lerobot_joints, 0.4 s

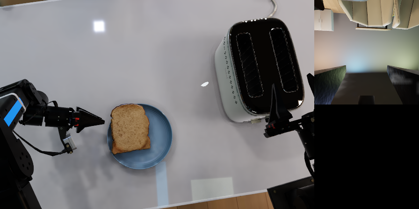R joints 0 10 5 0 0 0, 252 -278 364, 99 -6 -13, 6 100 -4, 70. L joints 5 164 110 -82 57 -114, 356 146 107, -34 -85 -40, -36 -27 89, 45. Camera 223 12 839, 16 -6 -99, -33 -94 0
{"right_j1.pos": -0.1, "right_j2.pos": 9.8, "right_j3.pos": 5.5, "right_j4.pos": 0.0, "right_j5.pos": 0.1, "right_j6.pos": -0.1, "right_grip.pos": 83, "left_j1.pos": 4.8, "left_j2.pos": 164.5, "left_j3.pos": 110.4, "left_j4.pos": -81.7, "left_j5.pos": 57.2, "left_j6.pos": -114.0, "left_grip.pos": 54}

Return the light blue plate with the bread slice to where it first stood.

{"right_j1.pos": -0.1, "right_j2.pos": 9.8, "right_j3.pos": 5.5, "right_j4.pos": 0.0, "right_j5.pos": 0.1, "right_j6.pos": -0.1, "right_grip.pos": 83, "left_j1.pos": -0.8, "left_j2.pos": 144.0, "left_j3.pos": 83.0, "left_j4.pos": -56.4, "left_j5.pos": 42.1, "left_j6.pos": -104.2, "left_grip.pos": 55}
